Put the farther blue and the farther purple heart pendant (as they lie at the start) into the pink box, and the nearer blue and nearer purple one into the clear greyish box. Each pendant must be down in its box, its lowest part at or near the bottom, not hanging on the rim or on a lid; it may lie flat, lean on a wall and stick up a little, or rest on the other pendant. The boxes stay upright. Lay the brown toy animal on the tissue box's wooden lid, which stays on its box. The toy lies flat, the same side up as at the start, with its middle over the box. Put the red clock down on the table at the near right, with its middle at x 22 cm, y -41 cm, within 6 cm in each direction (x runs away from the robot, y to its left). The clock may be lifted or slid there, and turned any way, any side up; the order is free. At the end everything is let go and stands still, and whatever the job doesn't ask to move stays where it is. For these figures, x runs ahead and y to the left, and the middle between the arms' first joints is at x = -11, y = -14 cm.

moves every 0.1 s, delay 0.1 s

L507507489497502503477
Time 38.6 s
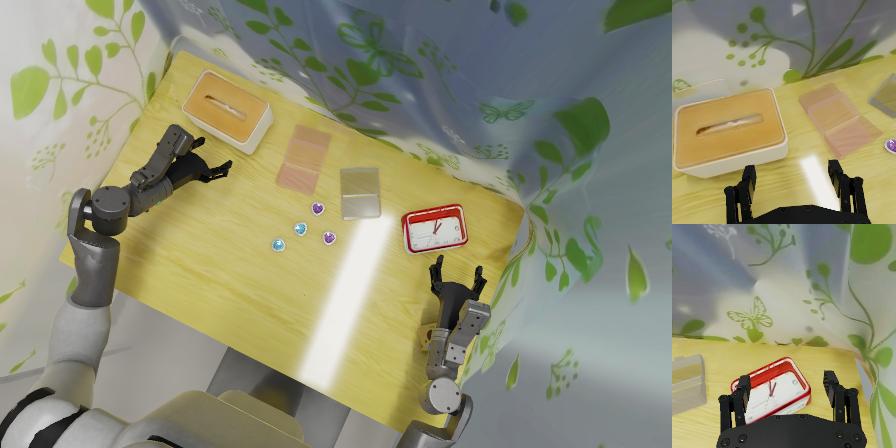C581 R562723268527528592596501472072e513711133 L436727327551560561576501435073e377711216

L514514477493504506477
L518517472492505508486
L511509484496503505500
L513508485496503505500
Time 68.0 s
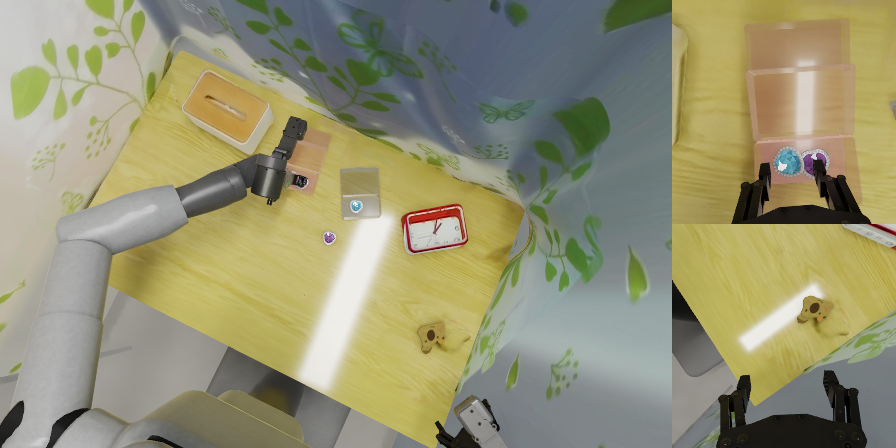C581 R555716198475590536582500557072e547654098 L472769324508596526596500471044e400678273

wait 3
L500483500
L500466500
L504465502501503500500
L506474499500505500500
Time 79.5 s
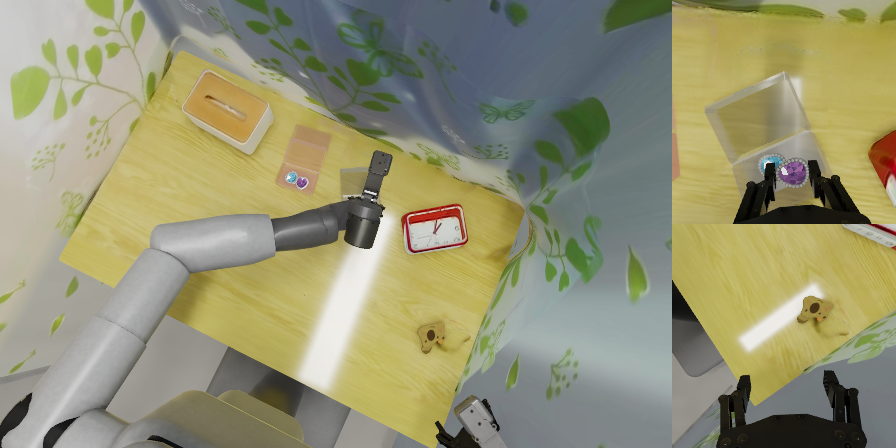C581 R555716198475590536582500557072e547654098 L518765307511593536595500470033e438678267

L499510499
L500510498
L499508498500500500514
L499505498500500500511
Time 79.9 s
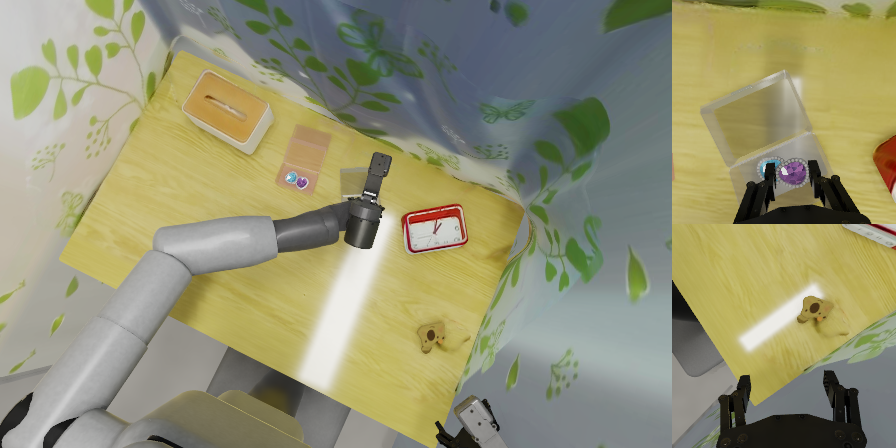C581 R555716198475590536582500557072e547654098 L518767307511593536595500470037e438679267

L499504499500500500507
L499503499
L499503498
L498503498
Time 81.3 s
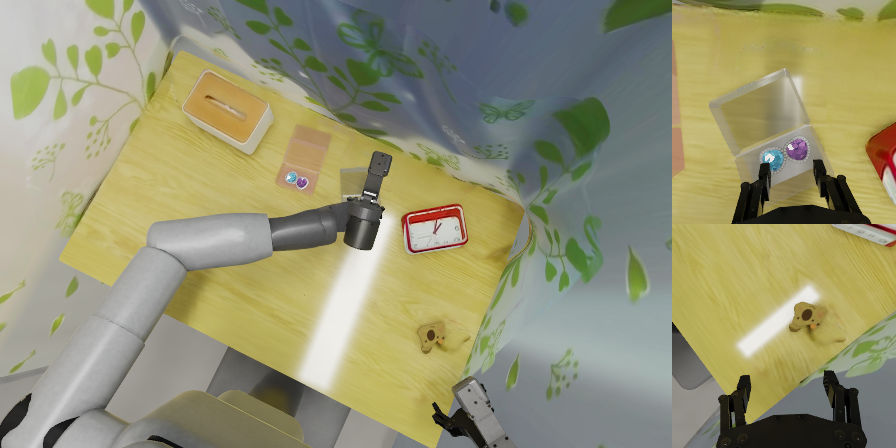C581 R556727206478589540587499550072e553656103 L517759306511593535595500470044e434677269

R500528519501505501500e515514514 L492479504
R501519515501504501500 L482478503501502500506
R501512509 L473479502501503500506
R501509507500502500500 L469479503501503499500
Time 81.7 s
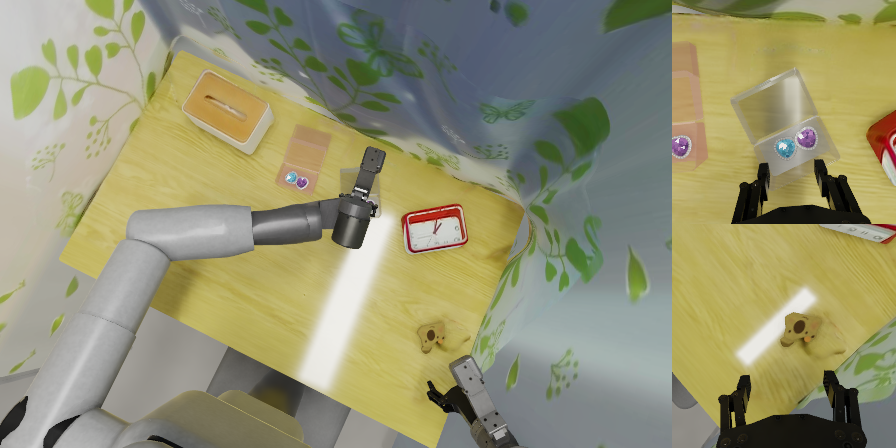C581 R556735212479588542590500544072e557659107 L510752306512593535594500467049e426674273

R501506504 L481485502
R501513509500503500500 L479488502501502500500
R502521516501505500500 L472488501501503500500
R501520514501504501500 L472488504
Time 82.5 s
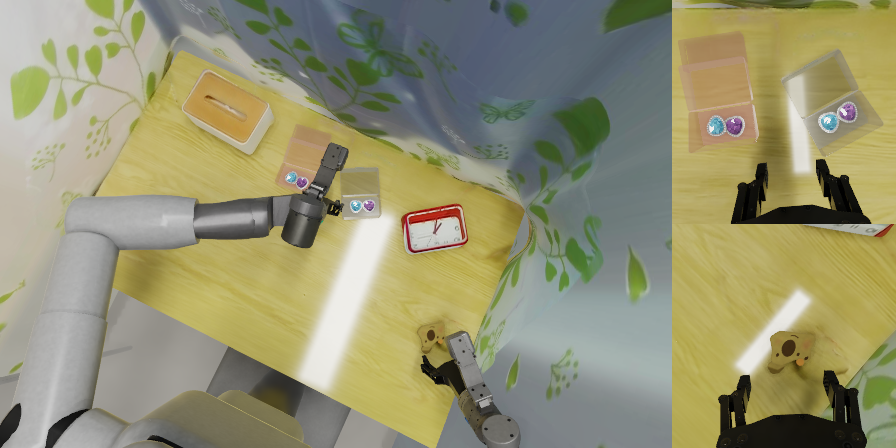C581 R557752223484587546594500533072e564665117 L493745306514593535593500462049e404671276

R503527514501506500500 L468492502501503499500
R501526512502505500500 L465493502501503500500
R500518509501503500500 L477496500
R500507504 L481501500500502500500e482490499
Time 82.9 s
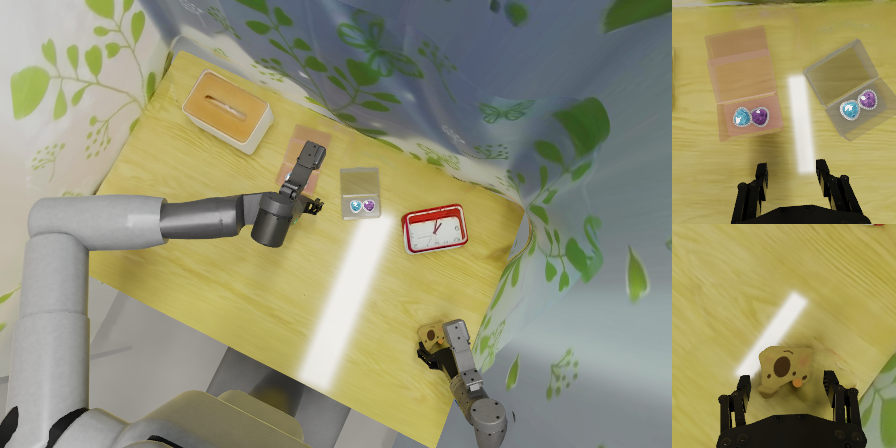C581 R557762227487587548596500527072e564672120 L481743306516592536591500459049e393668276

R501501502 L482504499e483491499
L482501503
L488500502501501500500
L490500502
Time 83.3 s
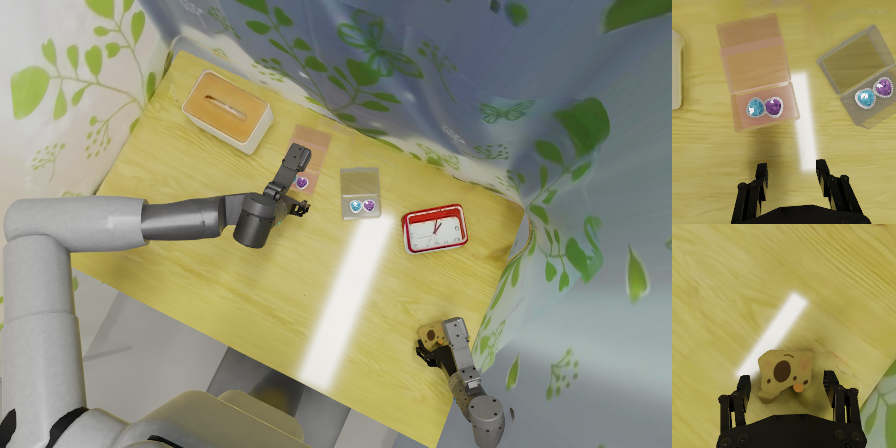C581 R557762227487587548596500527072e564674121 L475744306517592536590500457049e387666275

L493503500
L495505500
L496507499500501500500
L496507500
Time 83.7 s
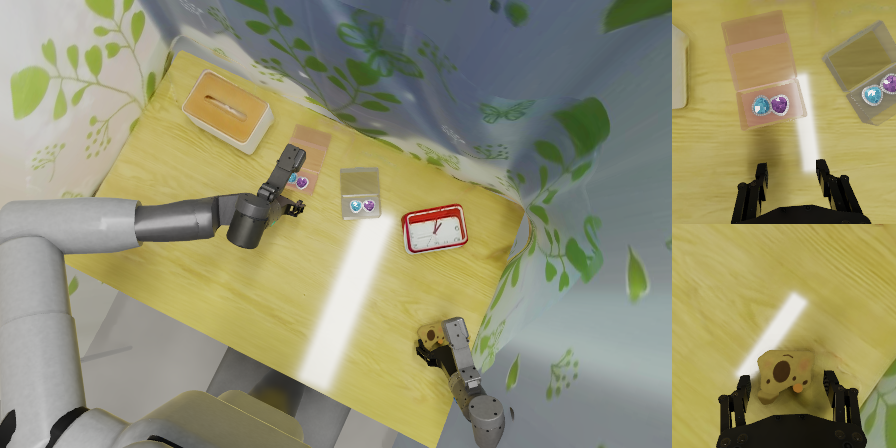C581 R557762227487587548596500527072e564674121 L473746306517592536590500456049e385666274

L496507500
L497505500
L498502501
L498500502e500495501
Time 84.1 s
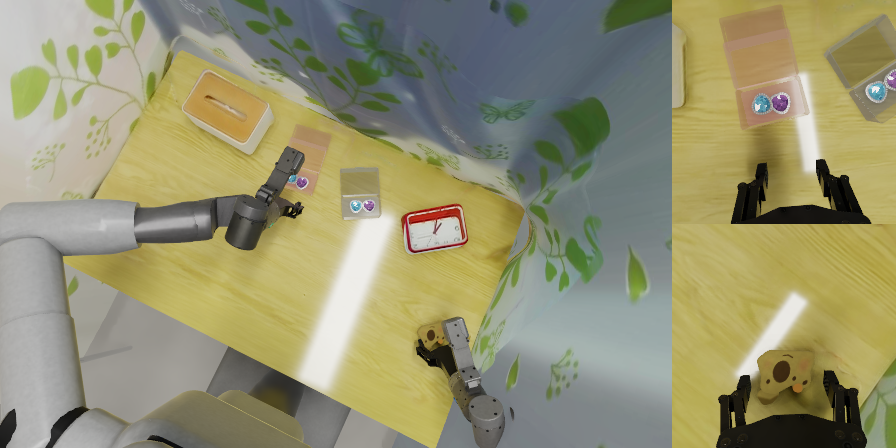C581 R557762227487587548596500527072e564674121 L472748305517592536590500456049e385666274

L499500502e500495501
L499498503
L500498503
L500498502
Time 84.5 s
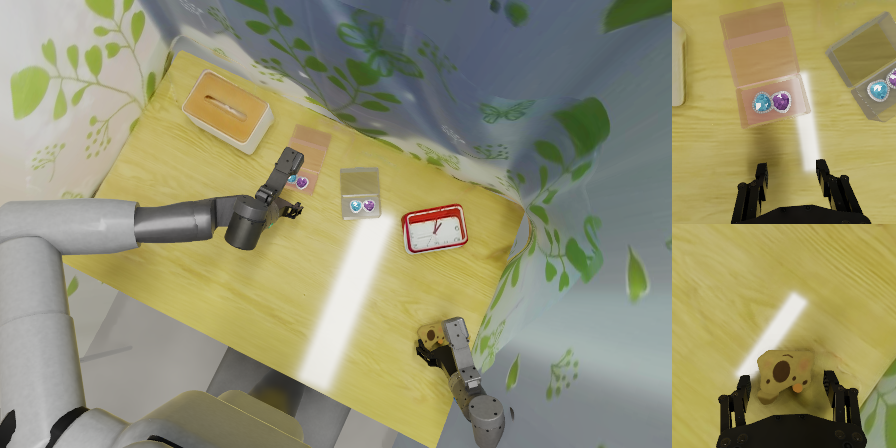C581 R557762227487587548596500527072e564674121 L472748305517592535590500456049e385666274

hold
hold
hold
hold
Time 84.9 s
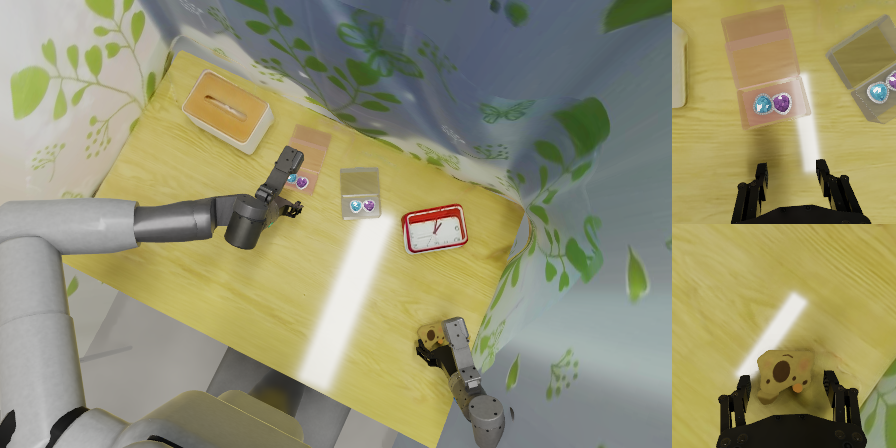C581 R557762227487587548596500527072e563675121 L472748306517592536590500456049e385666274

R499511500500503501500
R499523500500506501500
R498523500500504501500
R498516501
R499509501
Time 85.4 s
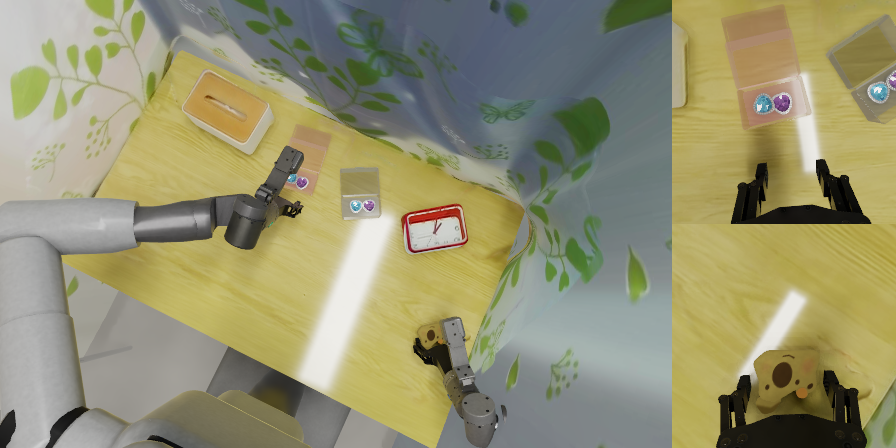C581 R557770227489587548598500522072e561679122 L472748306517592536590500456049e385666274

R499506501
R500503501501500500461
R499500501501500500461
R499500500500500500474
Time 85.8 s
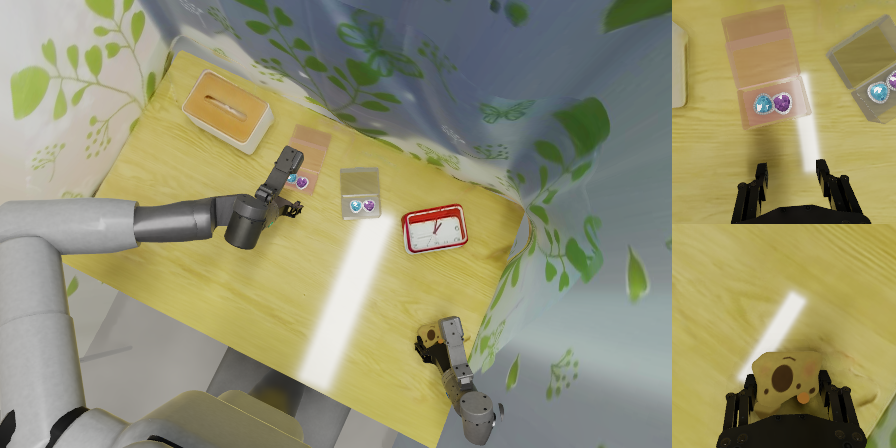C581 R557772228489586549598500521055e560681122 L472748306517592536590500456049e385665274

R499500500500500500479
R499500500500500500479
R499499500500500500479
R499489500
R499480500
R501469501
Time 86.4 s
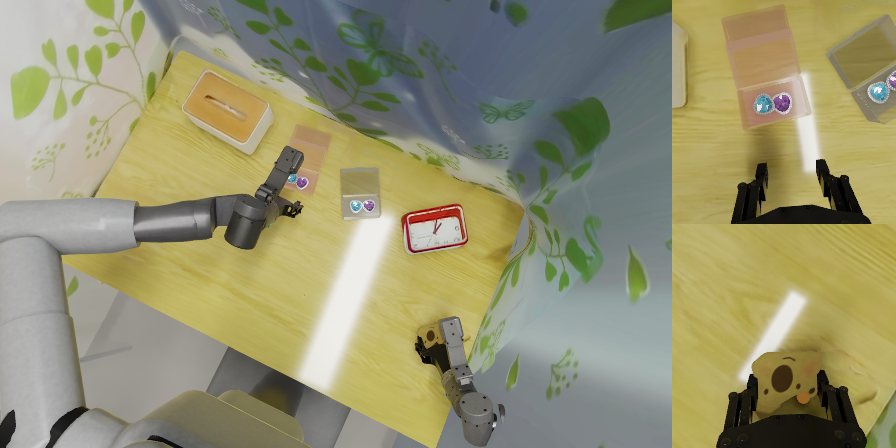C581 R557768227489587549598500521055e561679121 L472748306517592536590500456049e385665274

R501463500
R501476501
R500493500
hold
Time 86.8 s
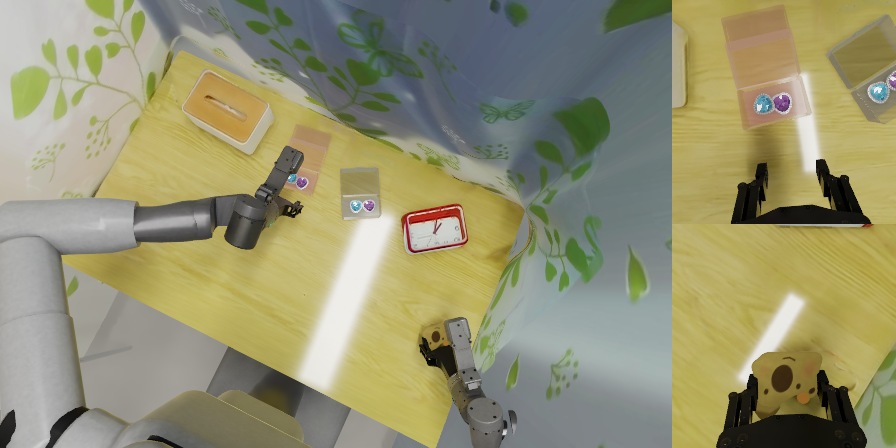C581 R557759228489587549598500521055e562675119 L472748306517592536590500456049e385665274

hold
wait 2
R497494502500497500490
R494489505500495500490
R486489514501492500490
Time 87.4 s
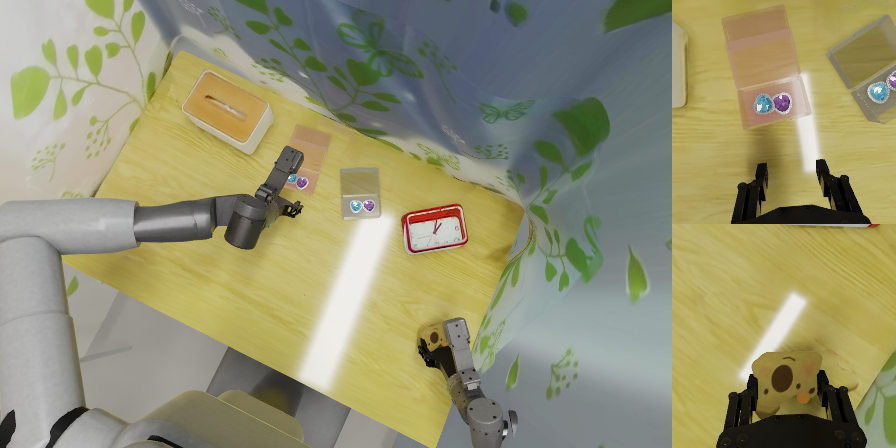C581 R556757228488587548597500525055e563675121 L472748306517592536590500456049e385665274

R476491521501489500490
R479493519500490500490
R479495521501490500490
R476499523501489499490
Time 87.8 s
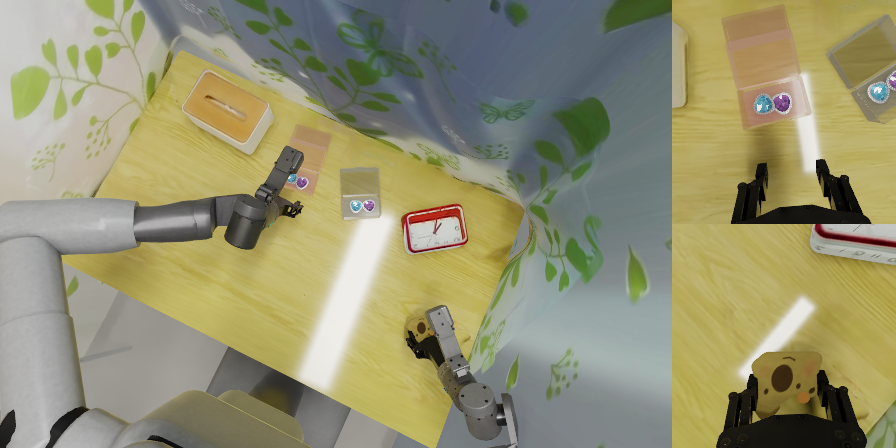C581 R546755235480587546592500539055e566677128 L472748306517592536590500456049e385665274

R474500524500489500490
R474500525500489500490
R474501526501488500490
R474501525501488500490
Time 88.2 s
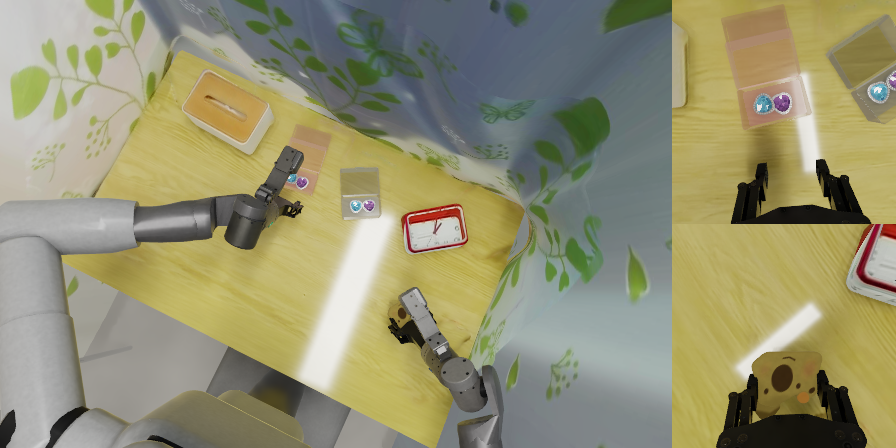C581 R535756243473587541584501554055e567684139 L472748306517592536590500456049e385665274

R474501525501489500490
R473502525501488500490
R474502524501489500490
R474502524501489500490
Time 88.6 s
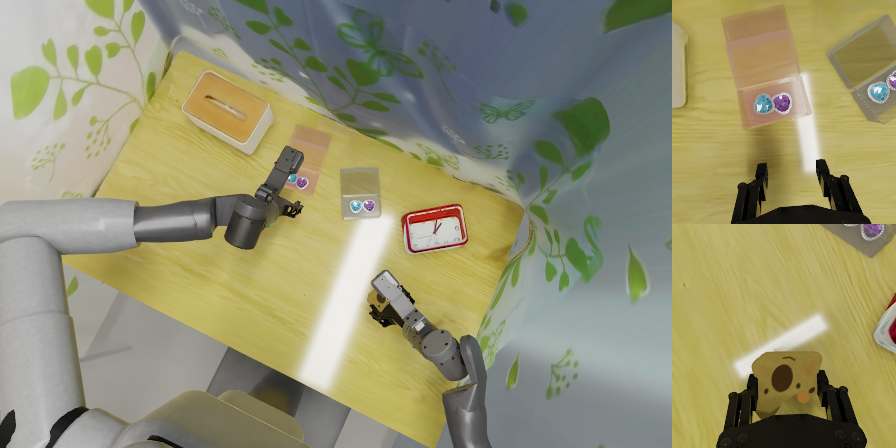C581 R524757252466587537574500567055e567689152 L472748306517592536590500456049e385665274

R472502524500488500490
R474503524500488500490
R475504525501488500490
R474507524501488499490
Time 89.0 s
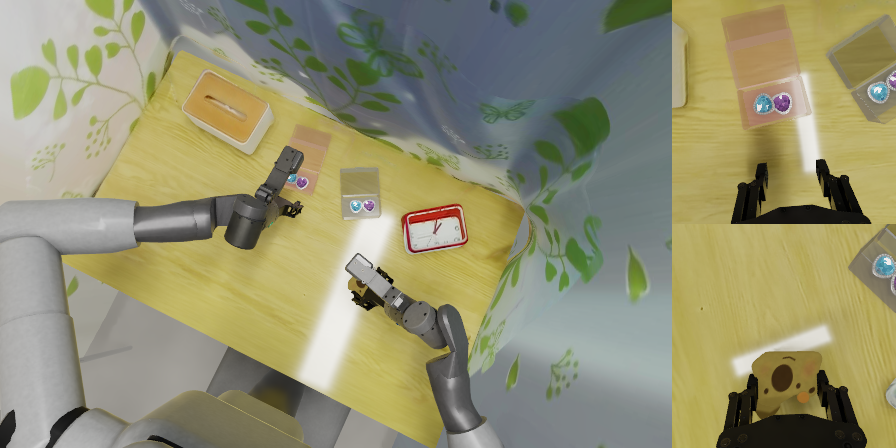C581 R512759261460586530561500579055e564693165 L472748306517592536590500456049e385665274

R475508523500489499490
R479511519500490500490
R485512515500491500490
R489512511500493500490
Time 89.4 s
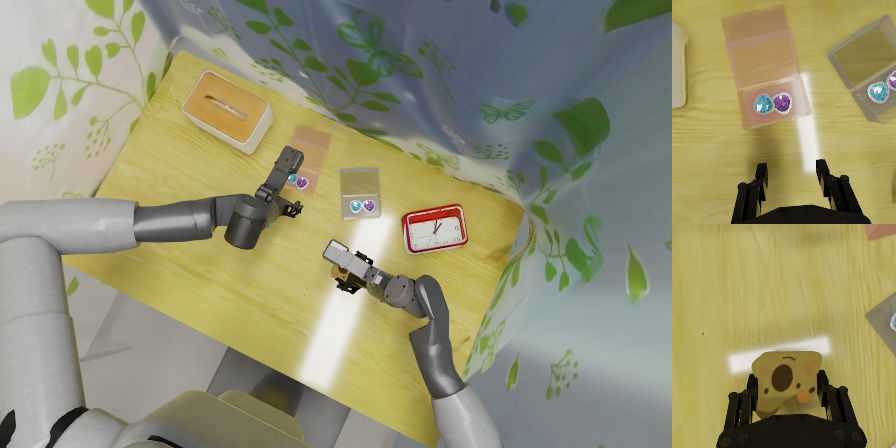C581 R503763268456586524548500588055e560695177 L472748306517592536590500456049e385665274

R493508508500496500490
R497509504
R499510502500498499490
R499510501
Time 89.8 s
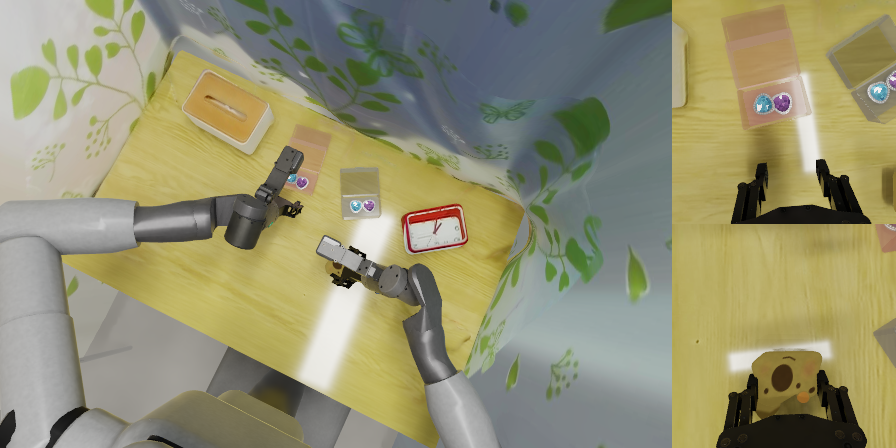C581 R501767270455586522544500590055e558695181 L472748306517592536590500456049e385665274

R499508501
R500508501500499500490
R499509500
R499509500500498500490
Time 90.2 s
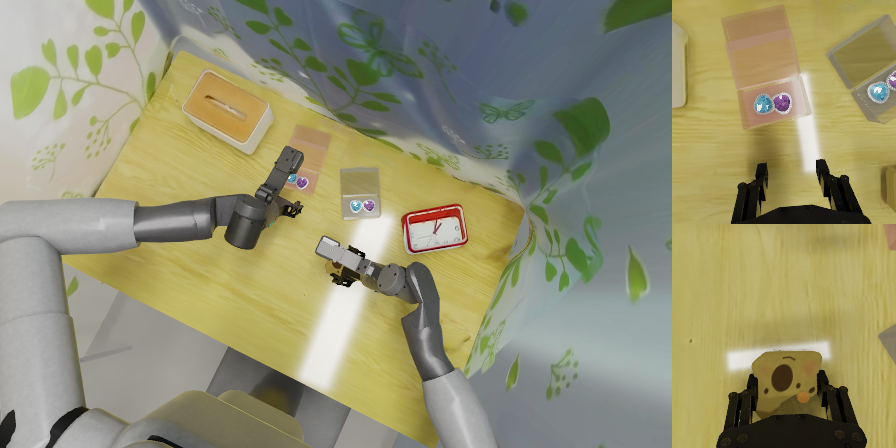C581 R501769270455587522543500590055e557696182 L472748306517592536590500456049e385665274

R499506500e501498504
R500503500500500500515
R502501501500500499515
R502501500500500499511
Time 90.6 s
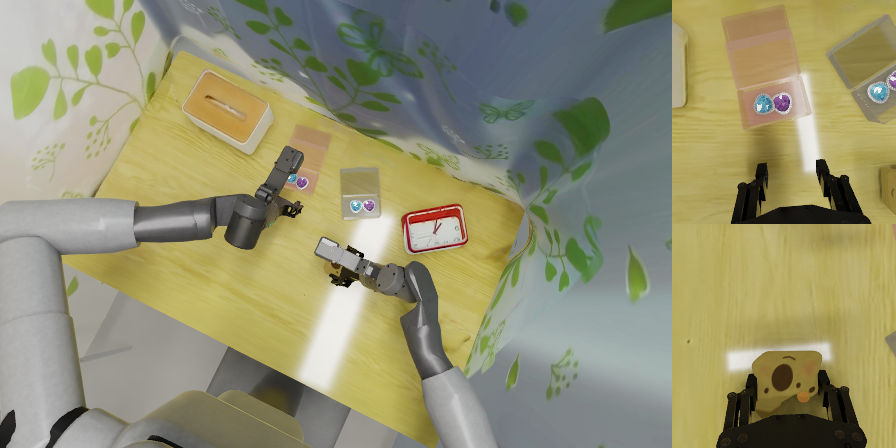C581 R500771270454586521542500591067e557696183 L472748306517592536590500456049e385665274

hold
hold
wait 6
R500483500
R500466500
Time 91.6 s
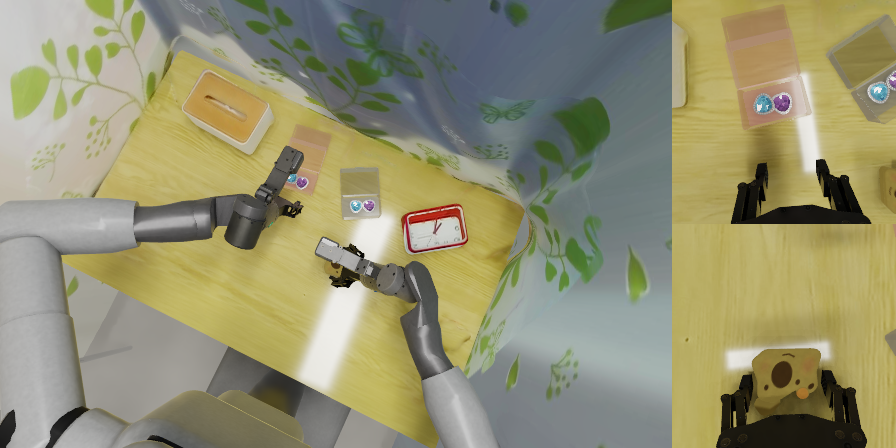C581 R501769269455587521542500591068e558695182 L472748306517592536590500456049e385665274

R502465505501503501500
R506473507501507501500
R516480511501511501500
R524483515501513502500
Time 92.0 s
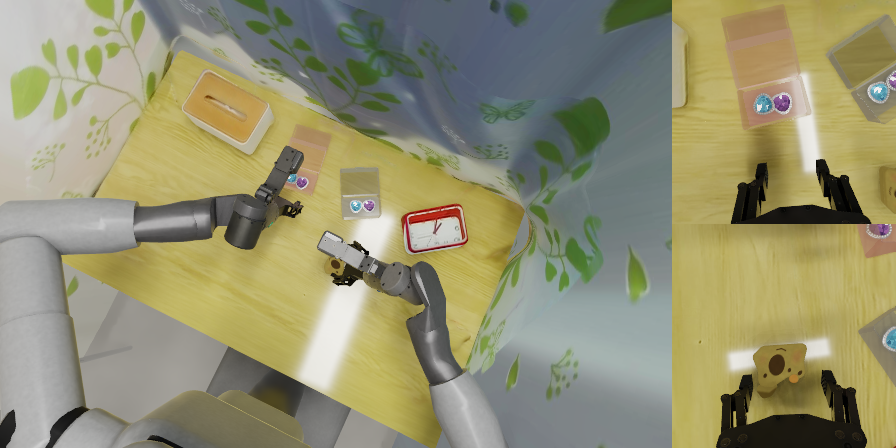C581 R504757273457586526551500586068e561693181 L472748306517592536590500456049e385665274

R522489512501510501500
R523493513501511501500
R527494515500513502500
R528496515500512501500
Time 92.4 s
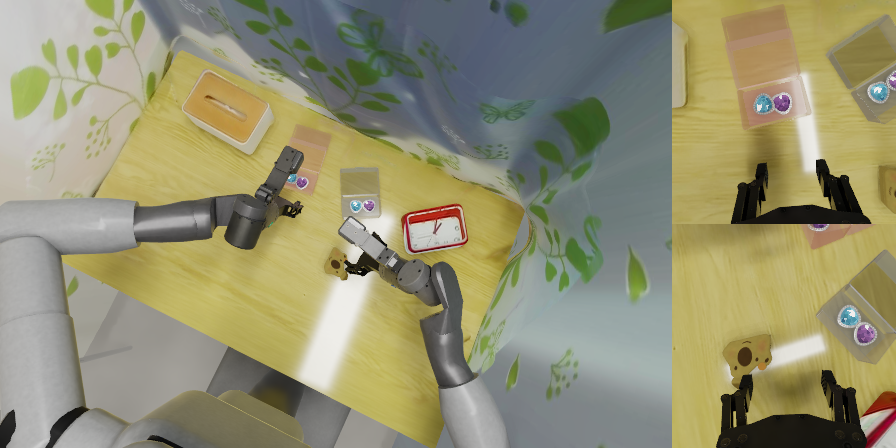C581 R514753279460585534565500576068e562692180 L472748306517592536590500456049e385665274

R529498516501512501500
R530499517501514502500
R527499515500513501500
R526499515500512501500
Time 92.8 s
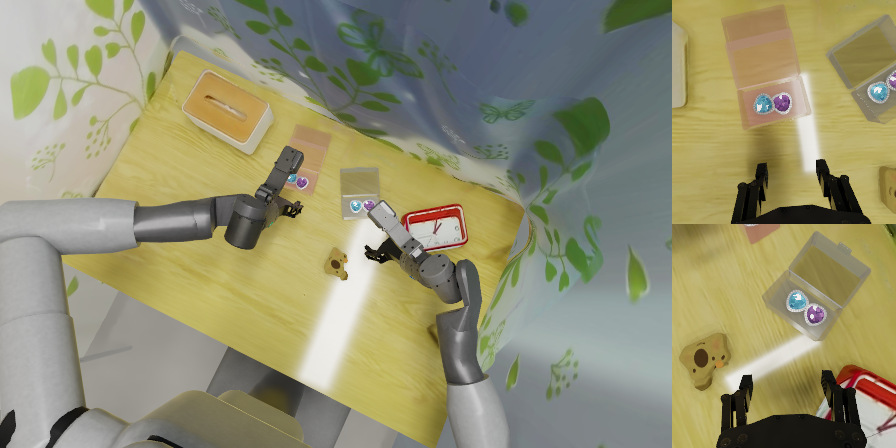C581 R527753286467585541578499563068e561693180 L472748306517592536590500456049e385665274

R528498517501513502500
R527498516501512502500
R526499515501512501500
R529500517501514501500
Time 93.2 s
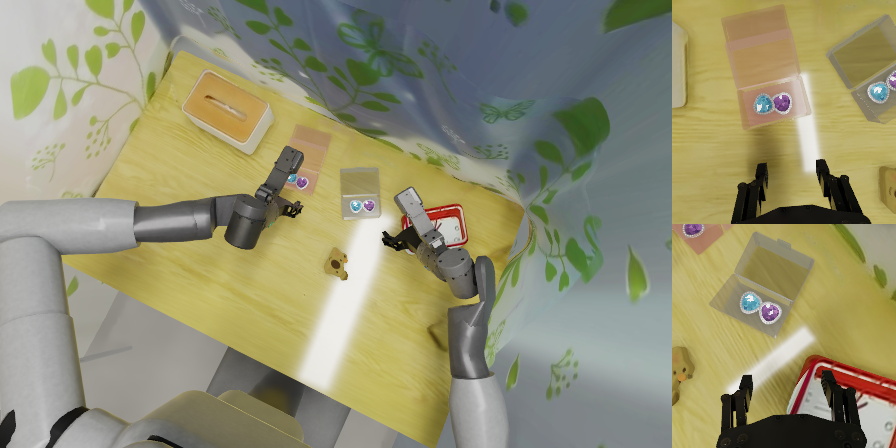C581 R538752293474584548588499548068e559694182 L472748306517592536590500456049e385665274

R526499516501512502500
R526501516501512502500
R529501518501514501500
R526501516501512501500
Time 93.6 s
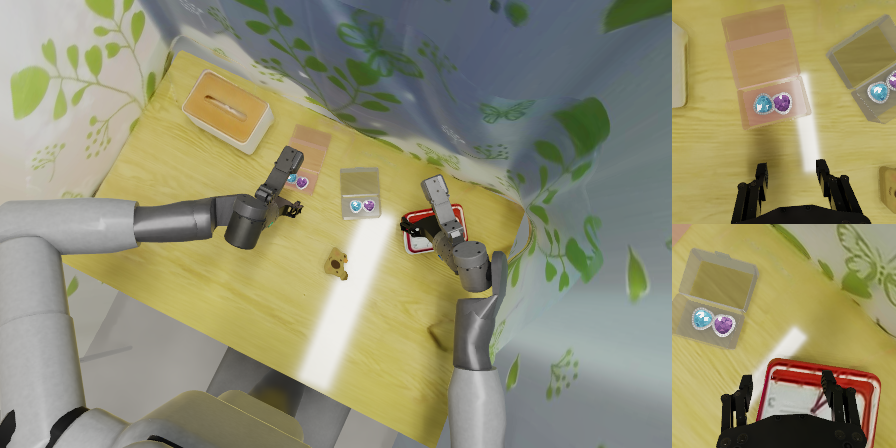C581 R551752300483583553595499531068e556695185 L472748306517592536590500456049e385665274

R521504514501510501500
R518506512501509501500
R513506509501507501500
R511505508501506501500
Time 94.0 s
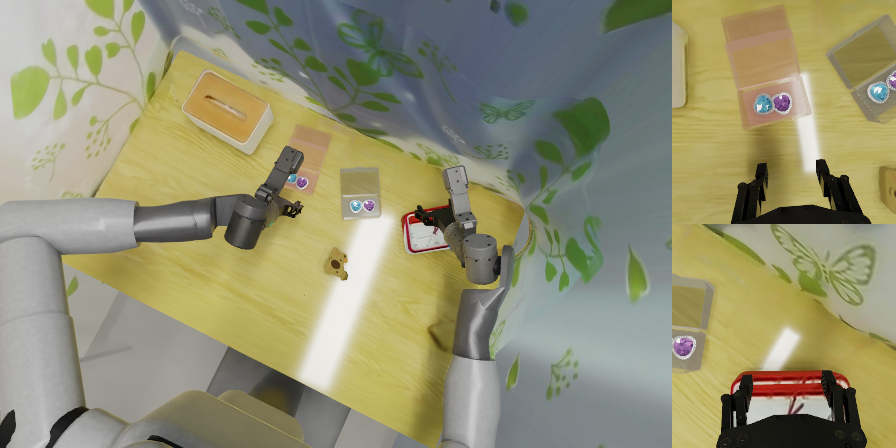C581 R559754304490583556598499518068e553696189 L472748306517592536590500456049e385665274

R508504507501505501500
R503502504
R501503502500502501500
R502505502500502501500
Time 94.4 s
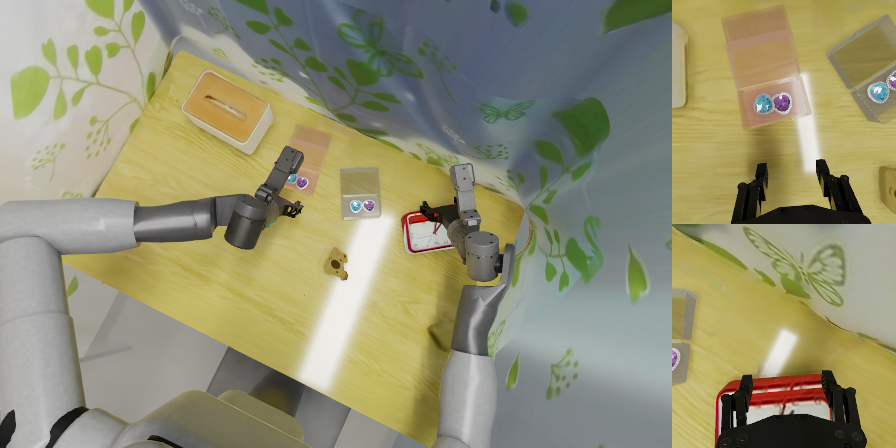C581 R561756306493582556599499513068e552696190 L472748306517592536590500456049e385665274

R501506503501503501500
R501506503501503501500
R500508501500503501500
R501507500
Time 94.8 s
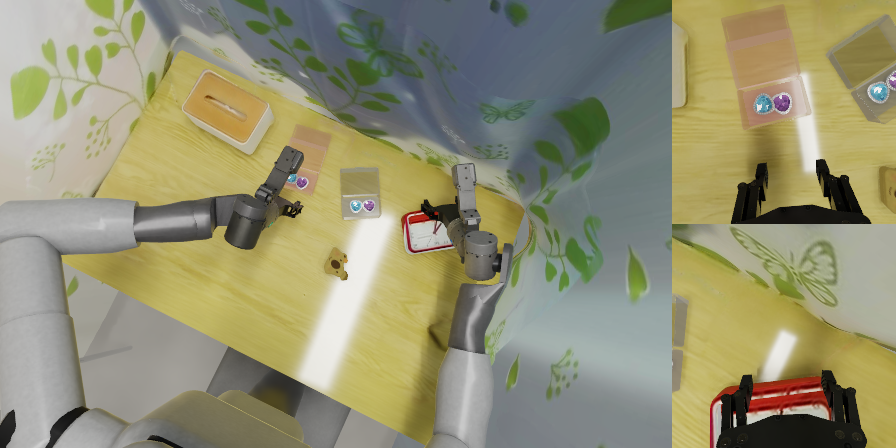C581 R563758307495582557600499509068e550697191 L472748306517592536590500456049e385665274

R498504500
R498502500
R498502500
R499502500
hold
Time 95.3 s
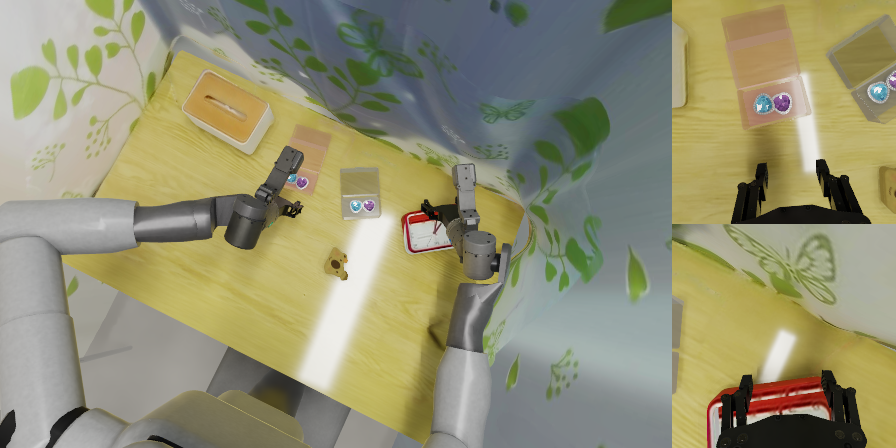C581 R563759307495582557600500509068e549697191 L472748306517592536590500456049e385665274

hold
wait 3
R499505504
R499511508
R499512510
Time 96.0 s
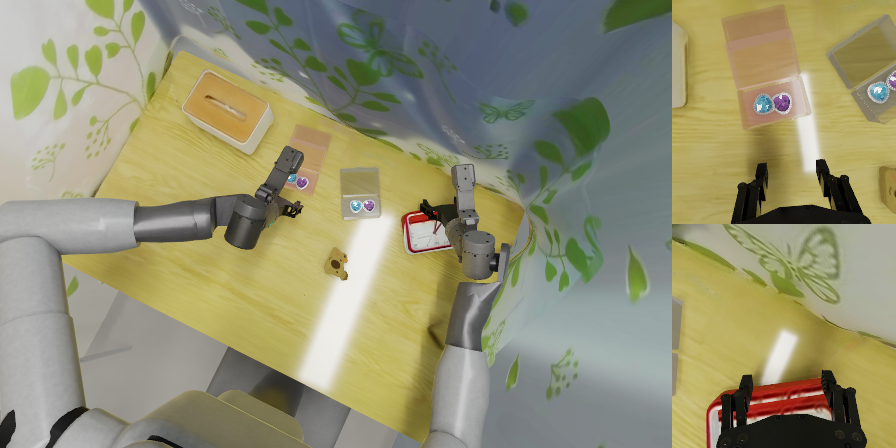C581 R562762309495582557600501508068e548697193 L472748306517592536590500456049e385665274

R500512510
R500512510
R500512509
R500507497500501500500
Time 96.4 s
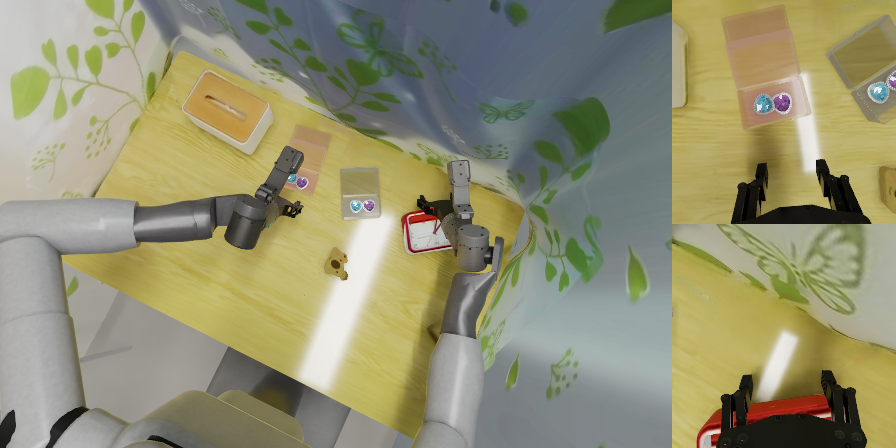C581 R561767312495582557600501508068e546697196 L472748306517592536590500456049e385665274

R499501484500503500500
R499500474499504499500
R497502470499504500500
R497503466499504500500
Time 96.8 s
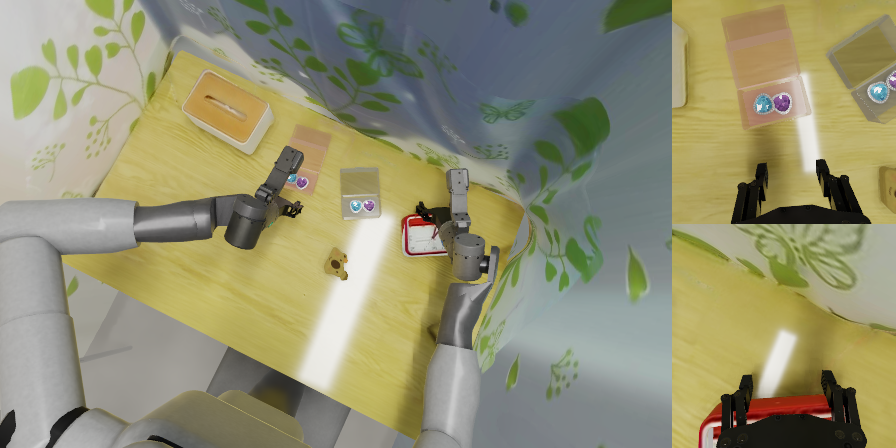C581 R561767304498582557600500504068e546701189 L472748306517592536590500456049e385665274

R497503462499505500500
R497504473498503500500
R497504473498503500500
R498502467499505500500
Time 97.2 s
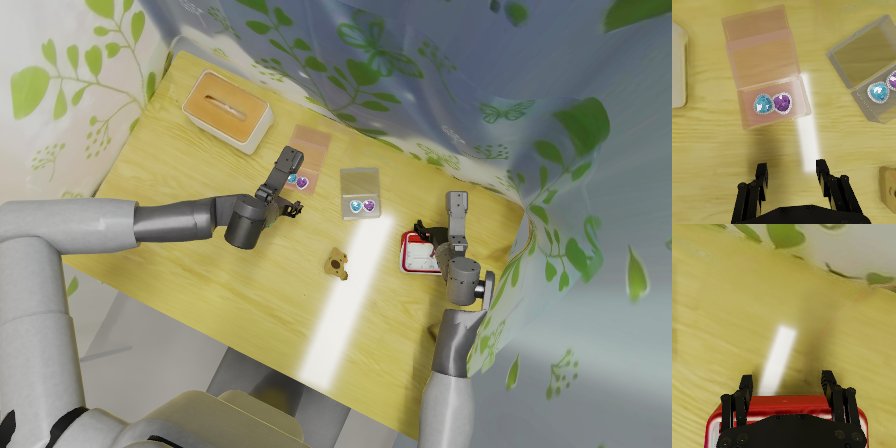C581 R560767293501582557600500498068e544706177 L472748306517592536590500456049e385665274

R497503468499504500500
R496504467498503500500
R496503464498503500500
R497504467498503500500
